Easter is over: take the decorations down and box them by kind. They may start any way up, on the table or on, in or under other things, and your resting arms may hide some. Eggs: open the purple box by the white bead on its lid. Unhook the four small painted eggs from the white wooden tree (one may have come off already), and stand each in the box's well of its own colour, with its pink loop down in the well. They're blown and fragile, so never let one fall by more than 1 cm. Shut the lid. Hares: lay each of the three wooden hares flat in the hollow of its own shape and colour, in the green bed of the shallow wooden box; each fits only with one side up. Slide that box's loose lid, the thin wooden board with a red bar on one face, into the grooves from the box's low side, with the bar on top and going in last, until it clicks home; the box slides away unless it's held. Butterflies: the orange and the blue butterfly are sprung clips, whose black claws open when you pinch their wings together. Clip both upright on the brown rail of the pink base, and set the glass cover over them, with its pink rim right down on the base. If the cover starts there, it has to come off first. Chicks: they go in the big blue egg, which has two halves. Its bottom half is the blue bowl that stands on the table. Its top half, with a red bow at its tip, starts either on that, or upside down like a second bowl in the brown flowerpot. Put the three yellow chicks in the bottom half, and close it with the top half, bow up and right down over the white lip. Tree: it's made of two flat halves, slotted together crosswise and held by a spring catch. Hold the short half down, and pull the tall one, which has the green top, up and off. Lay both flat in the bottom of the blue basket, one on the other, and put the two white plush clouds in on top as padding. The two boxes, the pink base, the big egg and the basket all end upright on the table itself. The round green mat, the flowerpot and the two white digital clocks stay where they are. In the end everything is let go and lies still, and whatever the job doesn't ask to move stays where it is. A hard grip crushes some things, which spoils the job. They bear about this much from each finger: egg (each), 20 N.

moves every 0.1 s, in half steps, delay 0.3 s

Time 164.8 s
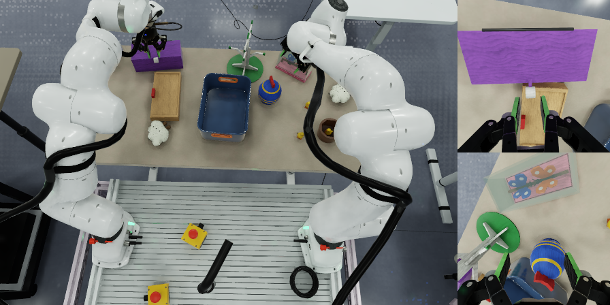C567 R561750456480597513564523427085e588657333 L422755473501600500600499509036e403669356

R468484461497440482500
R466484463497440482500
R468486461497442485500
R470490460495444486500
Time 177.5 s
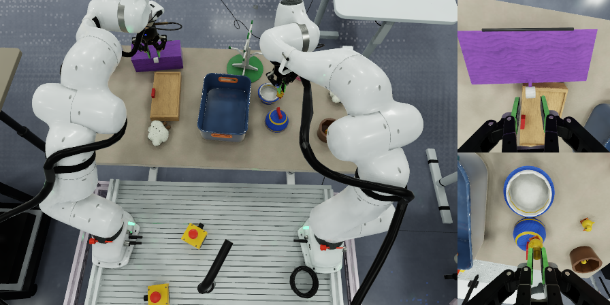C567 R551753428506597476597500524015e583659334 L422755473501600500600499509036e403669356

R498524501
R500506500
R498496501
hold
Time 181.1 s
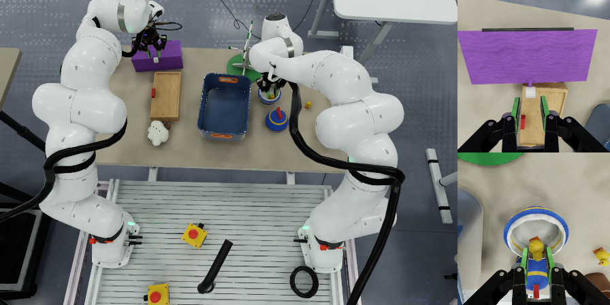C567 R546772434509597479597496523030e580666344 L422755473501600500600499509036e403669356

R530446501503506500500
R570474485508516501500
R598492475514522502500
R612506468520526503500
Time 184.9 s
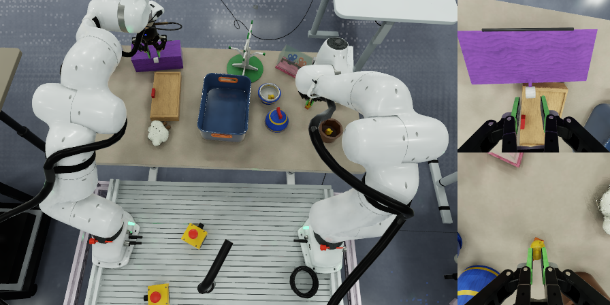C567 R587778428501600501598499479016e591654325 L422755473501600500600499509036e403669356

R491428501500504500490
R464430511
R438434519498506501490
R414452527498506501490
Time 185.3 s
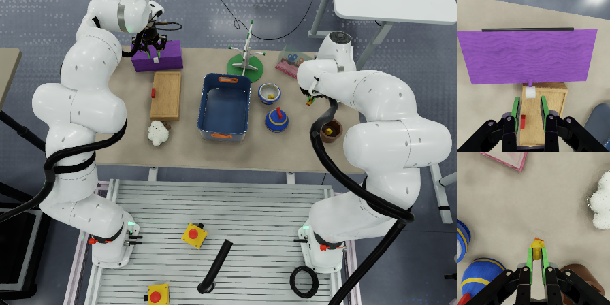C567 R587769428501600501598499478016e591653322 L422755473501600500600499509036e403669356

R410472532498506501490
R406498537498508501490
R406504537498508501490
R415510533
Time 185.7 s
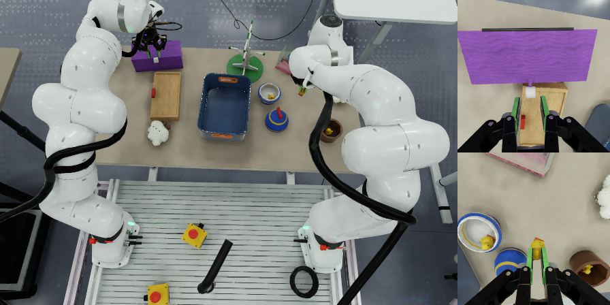C567 R573758432501600501597499474016e588652321 L422755473501600500600499509036e403669356

R420514529500504500490
R443522523
R461526518500504500490
R486514508
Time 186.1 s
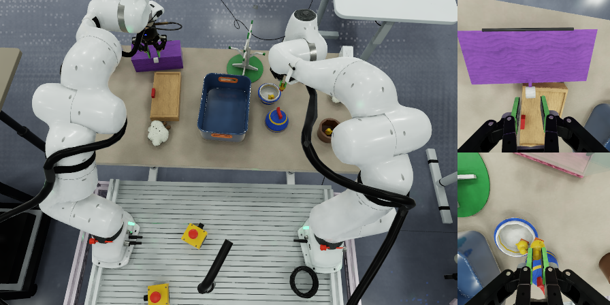C567 R554760439500600500595500470016e585656330 L422755473501600500600499509036e403669356

R495500503
R498492501
R499496498
hold
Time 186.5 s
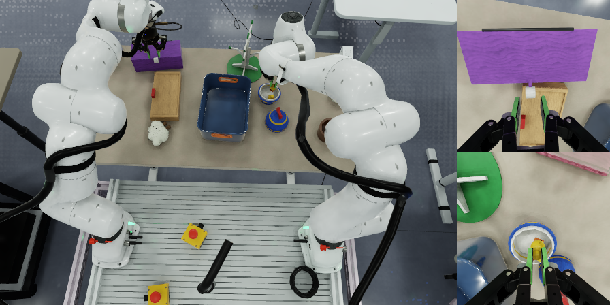C567 R548764442500600500595500468016e583659335 L422755473501600500600499509036e403669356

hold
hold
hold
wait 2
R500508500506504501490
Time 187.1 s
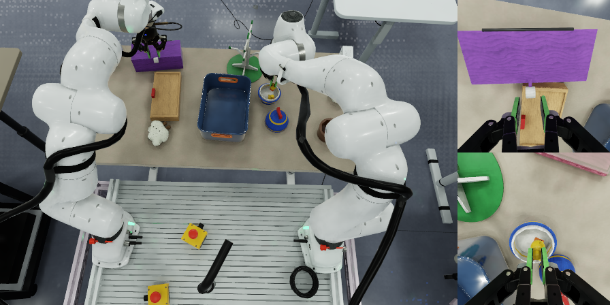C567 R547764442500600500595500468016e583659335 L422755473501600500600499509036e403669356

R497516500511508502490
R499526498513506501490
R498530497508504501490
R498532501
R500534503
R500522503
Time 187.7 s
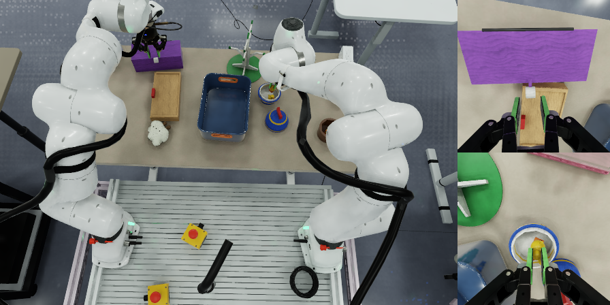C567 R547767441500600506593503464016e583658333 L422755473501600500600499509036e403669356

R500508503
hold
hold
R501500502502500499514
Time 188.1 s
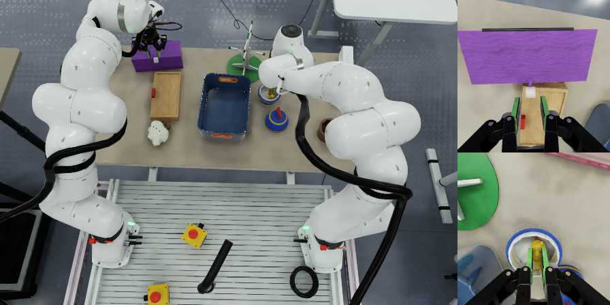C567 R547772441499600507593504464016e583659334 L422755473501600500600499509036e403669356

R501498502502500499514
R500498500500500500514
R500498500500500500506
R500476497
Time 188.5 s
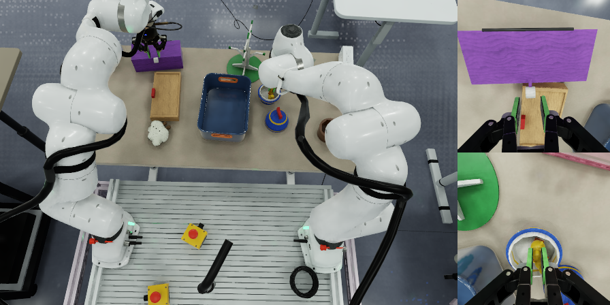C567 R547772442499600508593503464020e583659334 L422755473501600500600499509036e403669356

R499452496
R511440485498504501500
R520448476497510502500
R549474458497522502500
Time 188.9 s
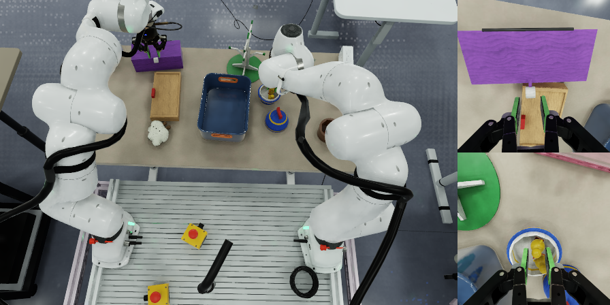C567 R547769442500600508593503464030e583658333 L422755473501600500600499509036e403669356

R568486440497532502500
R581496428497538502500
R578498430498540504500
R577502432497542502500
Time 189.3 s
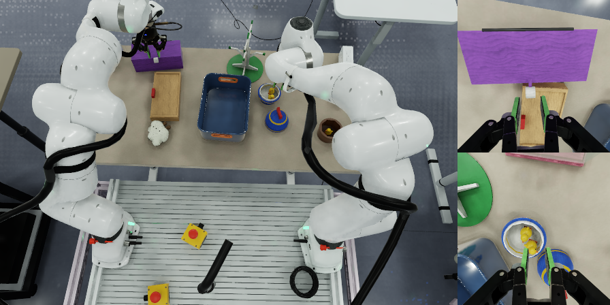C567 R554760435500600506588503452030e585654324 L422755473501600500600499509036e403669356

R578504430497544502500
R578504430498546501500
R579504432498546501500
R579508432498544501500
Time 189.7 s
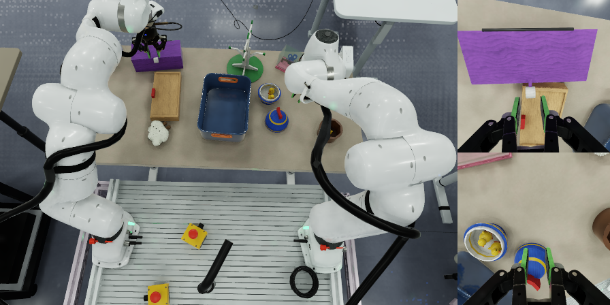C567 R572760421500600504568503427030e589650310 L422755473501600500600499509036e403669356

R580508434497542502500
R574512435498536501500
R571514441498532501500
R552520456499524498500
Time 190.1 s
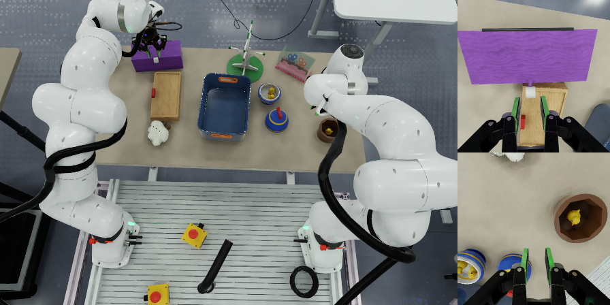C567 R589761406500600501539501408030e591648296 L422755473501600500600499509036e403669356

R540522470499518498500
R514514488500508500500
R505504497
R501496502
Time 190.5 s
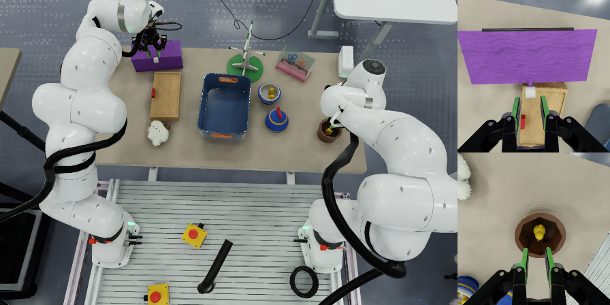C567 R602765395500600500518500402030e591648288 L422755473501600500600499509036e403669356

hold
hold
hold
hold
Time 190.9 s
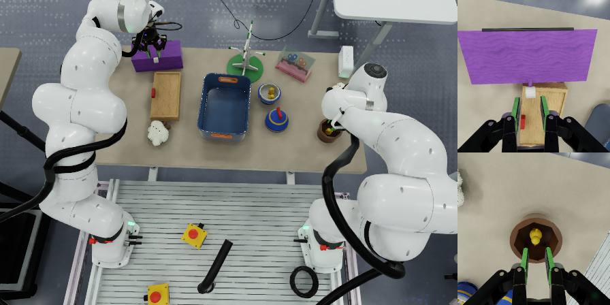C567 R604766394500600500517500401030e591648288 L422755473501600500600499509036e403669356

hold
R500500503500514500500
R501500504499530498500
R503508505499526498500
R503518505499516498500
R503526505500508500500
R500528503
R498534501
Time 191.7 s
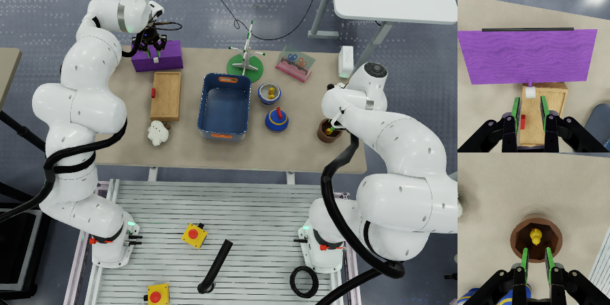C567 R604767395500600499501499400030e591648288 L422755473501600500600499509036e403669356

R501538502
R501536504
R500528503
R500514503
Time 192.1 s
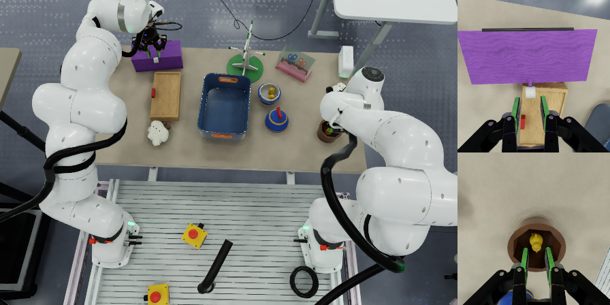C567 R604772395500600499498499400030e591648292 L422755473501600500600499509036e403669356

R498506501
hold
hold
R501502502500500500470
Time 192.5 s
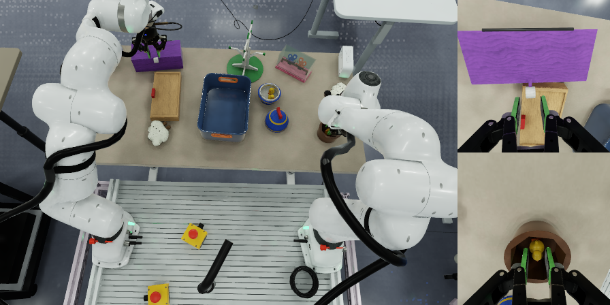C567 R604777395500600499498499400030e592648295 L422755473501600500600499509036e403669356

R501502502500500500470
R501502502500500500473
R501500502500500500483
R500500500500500500484
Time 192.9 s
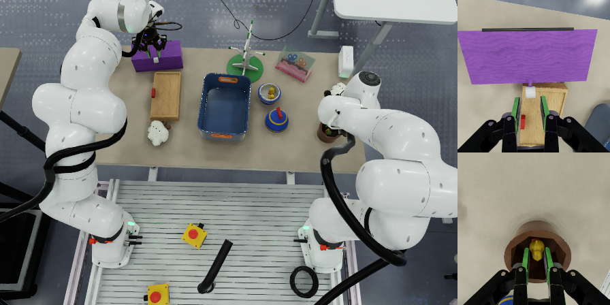C567 R604777395500600499499499400022e592648295 L422755473501600500600499509036e403669356

R500502500500500500484
R500480500
R500458500
R500440497
R499440496
R492446503
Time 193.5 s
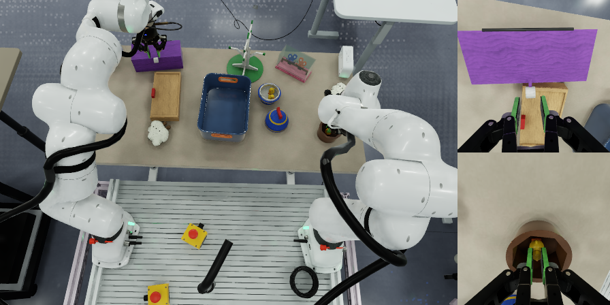C567 R604775395500600500498500400016e592648294 L422755473501600500600499509036e403669356

R486444508499502498490
R457446525499506498490
R436450540499508498490
R417462556500510500490
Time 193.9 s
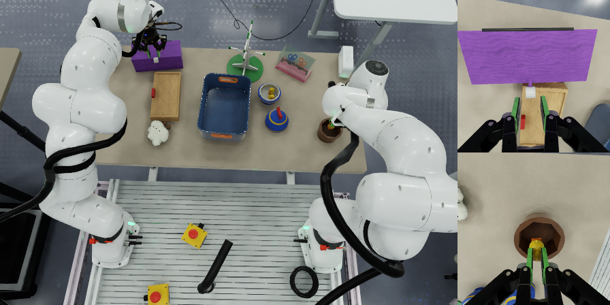C567 R603763396499600500498500400016e590648288 L422755473501600500600499509036e403669356

R419470559500510500490
R418478560500512500490
R415482560498512501490
R416490561498512501490
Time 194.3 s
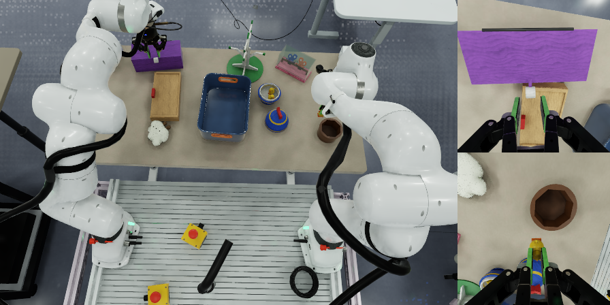C567 R589754406500600501493501400016e589648292 L422755473501600500600499509036e403669356

R418496560500514500490
R416502561499512498490
R416504561500512497490
R420512564499512498490
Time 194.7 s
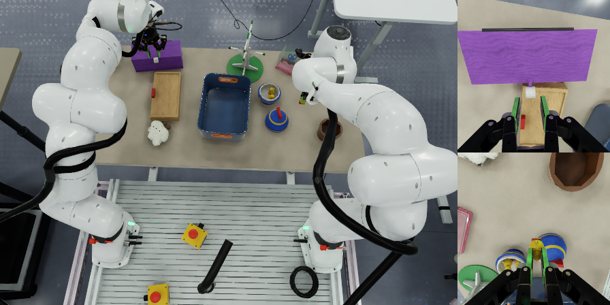C567 R571751419499600501484501401016e588649304 L422755473501600500600499509036e403669356

R421518561500512497490
R425528557500510497490
R432534553502508499490
R456538538500506500490
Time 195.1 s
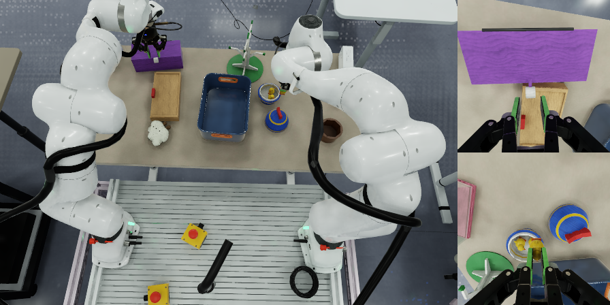C567 R553754431499600501476501403016e586652319 L422755473501600500600499509036e403669356

R476538524
R492520510
R500502503
R504492499
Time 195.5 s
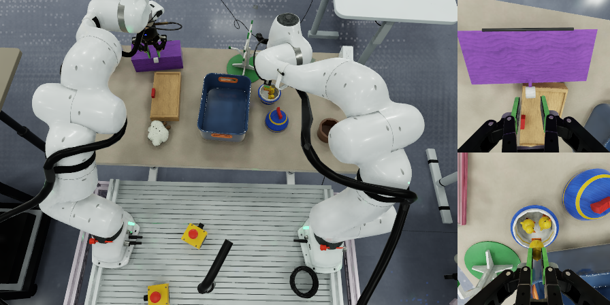C567 R540762440498600501471500404016e583657332 L422755473501600500600499509036e403669356

R504494499
R504498499
R504498499
hold
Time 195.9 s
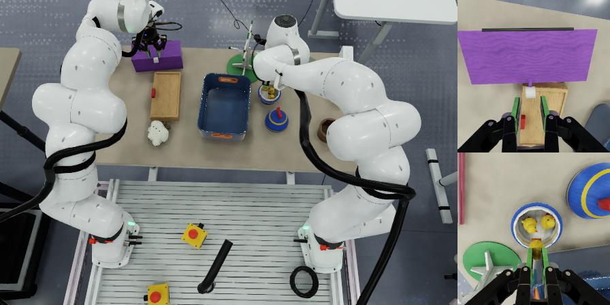C567 R539764441498600501471500404016e583658334 L422755473501600500600499509036e403669356

hold
hold
hold
hold
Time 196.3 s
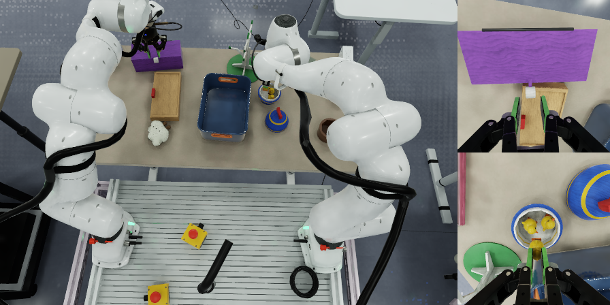C567 R540764441499600501471501404016e583658334 L422755473501600500600499509036e403669356

R500510500502502506490
R498518501501504512490
R500528500501502512490
R499530498500500507490
R494532499
R496534501
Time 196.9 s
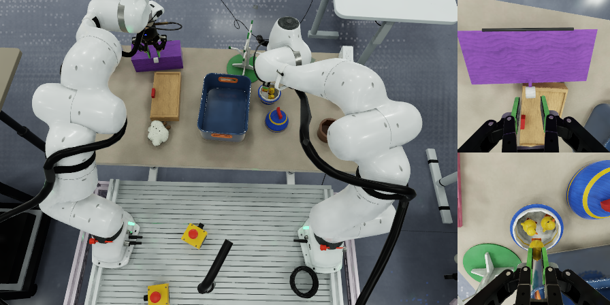C567 R540766441495600501469500405016e583658334 L422755473501600500600499509036e403669356

R498520504
R498508504
hold
hold
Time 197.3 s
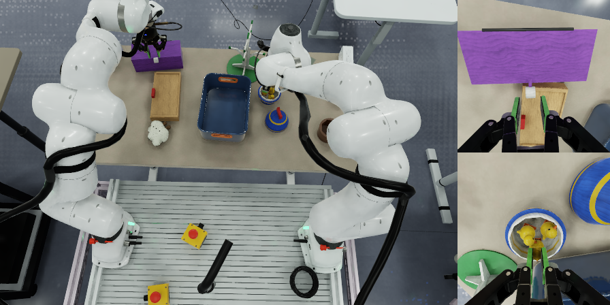C567 R540772441493600501469499405016e584659336 L422755473501600500600499509036e403669356

hold
R501500502500500500514
R501498502500500500511
R500498500500500500511
hold
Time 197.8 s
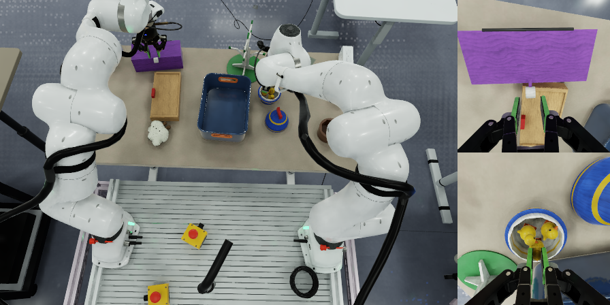C567 R540772441493600501469499405016e584659336 L422755473501600500600499509036e403669356

R502474499
R503450498
R505440494500488500500
R505452487500476500500
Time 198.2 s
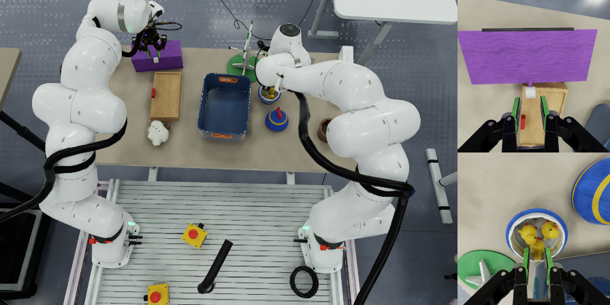C567 R540771442493600502469499405027e584659335 L422755473501600500600499509036e403669356

R508472477500460500500
R511474468502446499500
R513478459502440499500
R512484458503438498500
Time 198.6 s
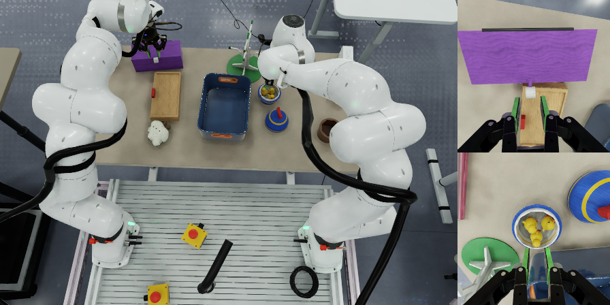C567 R541761440493600502482500402027e584657331 L422755473501600500600499509036e403669356

R510488459502440499500
R511488460502440499500
R514488461500440497500
R511490460500440497500
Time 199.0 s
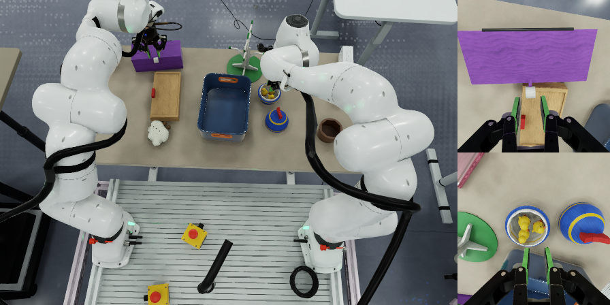C567 R543757433495600501527502404027e585654325 L422755473501600500600499509036e403669356

R511492460502438499500
R511492460502438499500
R513492459500440497500
R511494460499440498500
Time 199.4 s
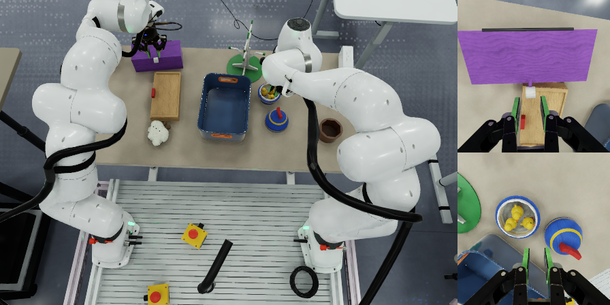C567 R546755426497600500568502427027e585652318 L422755473501600500600499509036e403669356

R513496459499440498500
R514498458500440500500
R513500456500442500500
R513502459499444498500
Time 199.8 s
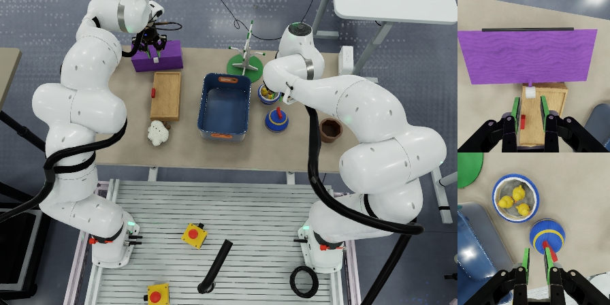C567 R548754418499600500594501466027e585650311 L422755473501600500600499509036e403669356

R508510473499456498500
R505514482500468500500
R504510492500484500500
R502504496
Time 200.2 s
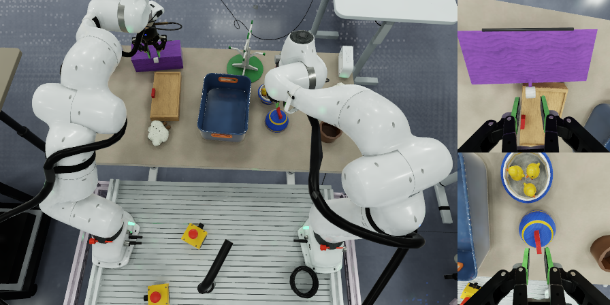C567 R551754410501600499600499508027e585649305 L422755473501600500600499509036e403669356

hold
hold
hold
hold
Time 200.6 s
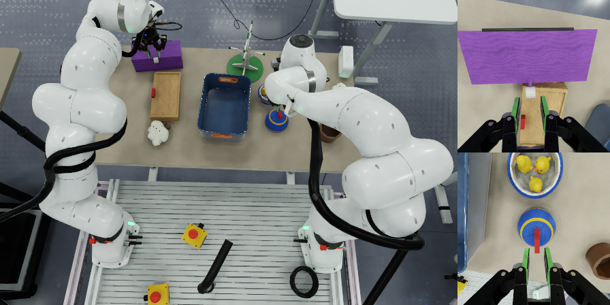C567 R551756409501600499598499518027e585649304 L422755473501600500600499509036e403669356

R502520499500500500507
R504542499502500499507
R504552502503500500505
R500546503
R498530501
R498524501
R500514503
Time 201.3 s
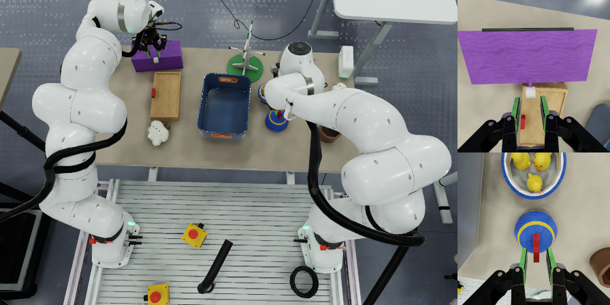C567 R552764408501600500598499518034e585649306 L422755473501600500600499509036e403669356

R500506503
hold
hold
R500500503500500500466
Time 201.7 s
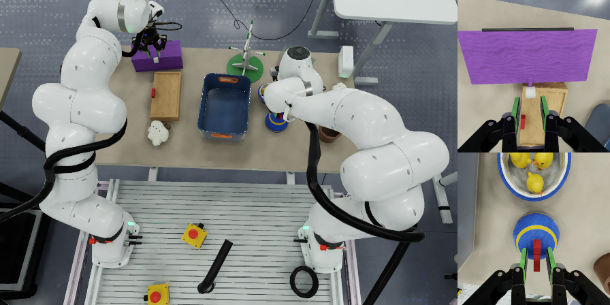C567 R552767408501600500598499518033e585649308 L422755473501600500600499509036e403669356

R500500503500500500466
R498500501500500500470
R500502500500500500480
R500500500500500500489
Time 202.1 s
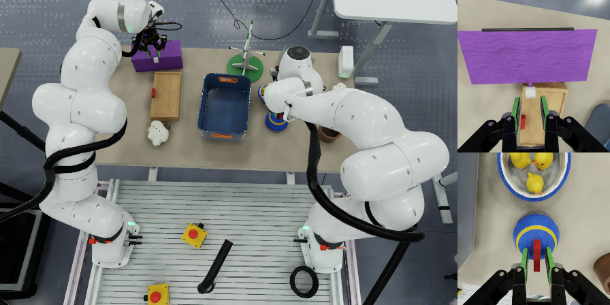C567 R552767409501600500598499518025e585649308 L422755473501600500600499509036e403669356

R500500500500500500489
R500480500500500500489
R500460500
R500434503
R498424504
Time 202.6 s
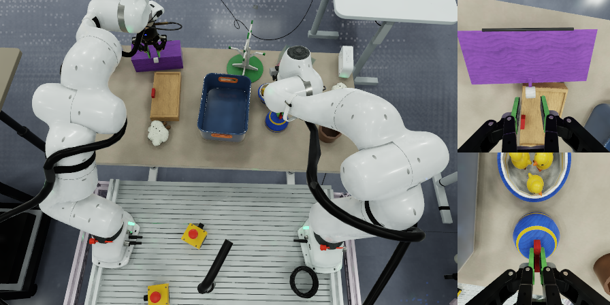C567 R552767409501600500598499518011e585649308 L422755473501600500600499509036e403669356

R492420527498498501490
R487418548
R482436576500496500490
R482458589
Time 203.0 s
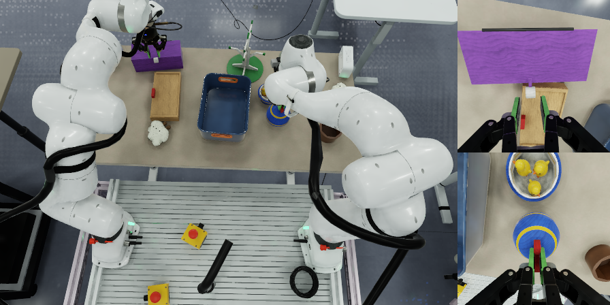C567 R551754411501600501598499518011e585649305 L422755473501600500600499509036e403669356

R480484593
R479490588497498500490
R483506566
R488518545
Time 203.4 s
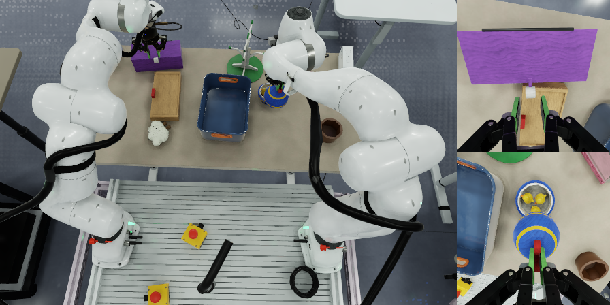C567 R548743426501600502598499520011e585651315 L422755473501600500600499509036e403669356

R494512516
R496498505
R499492498
R500496497
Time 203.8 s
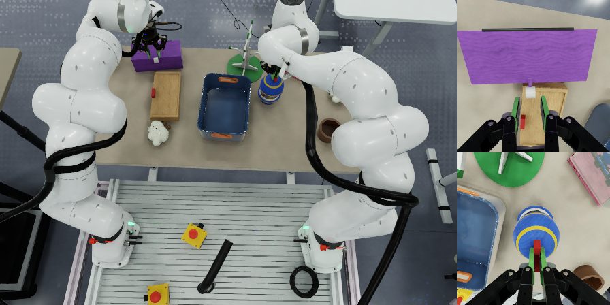C567 R545746439501600500598499521011e584656329 L422755473501600500600499509036e403669356

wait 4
R498508501
R497518502
R498526504
R499528506
R500524503
